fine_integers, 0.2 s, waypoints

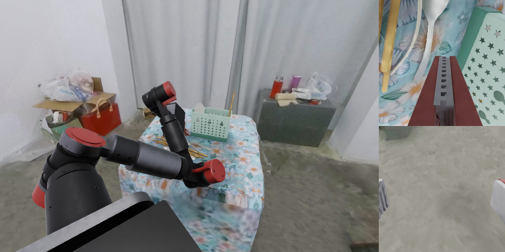R 601 -389 -164, 72 2 -69, 0 -100 -3, 70. L 479 605 97, 63 16 -76, 53 63 57, 0. Base. Head 53 31. Camera 76 42 550, 51 69 -51, 81 -59 1
60122,-38881,-16413,-28681,168,-12217,7000,47937,60501,9670,10090,23085,5712,0,0,0,0,9182,5363

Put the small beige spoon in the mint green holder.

60116,-38828,-16411,-28682,142,-12222,7000,47026,61987,8087,10995,23892,3789,1700,-14,-3,-3,9164,5361
